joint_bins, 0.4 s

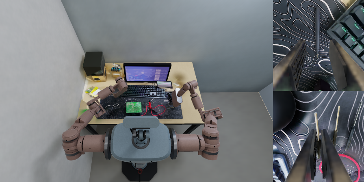R joints -53 63 66 -90 49 109 117, 446 -312 36, 1 18 -98, -100 1 -1, 5. L joints -138 -96 150 -72 -32 103 -99, 521 181 69, 9 6 -99, 64 -77 1, 30. Camera -154 14 1321, 50 1 -86, -1 -100 -1

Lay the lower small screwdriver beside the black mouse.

126 127 128 130 127 124 125 62 148 121 126 132 154 120 135 59
